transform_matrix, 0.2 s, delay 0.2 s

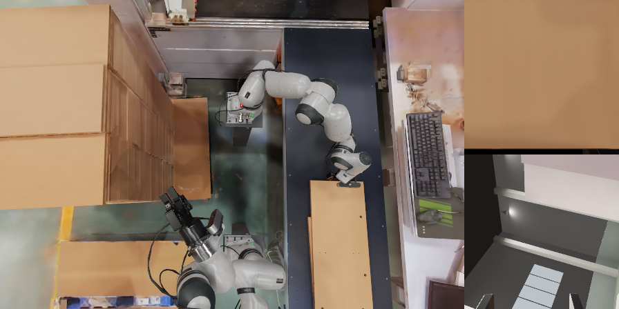R -309 -98 775, -53 81 26, 4 33 -94, 60. L 526 -4 4, -3 -25 -97, -100 2 2, 84. Camera -114 -91 1513, 0 15 -99, 100 2 0
right matrix: 0.848 0.036 -0.529 -0.309 0.490 0.330 0.807 -0.098 0.204 -0.943 0.262 0.775; gripper: 0.060
left matrix: -0.010 -1.000 -0.027 0.526 -0.968 0.016 -0.251 -0.004 0.251 0.024 -0.968 0.004; gripper: 0.084

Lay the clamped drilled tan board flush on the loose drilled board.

right matrix: 0.868 0.034 -0.495 -0.356 0.460 0.320 0.828 -0.109 0.186 -0.947 0.262 0.768
left matrix: -0.001 -1.000 0.000 0.538 -0.967 0.001 -0.256 -0.037 0.256 0.000 -0.967 -0.010
